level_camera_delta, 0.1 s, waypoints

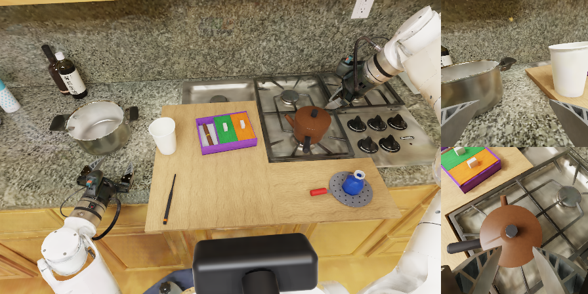R 328 546 636, -39 87 30, 53 -5 85, 39. L -339 647 497, 13 12 98, 98 11 -15, 84. Camera 722, -2 76 65, 100 3 0

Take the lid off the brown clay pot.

R490498501499502501499
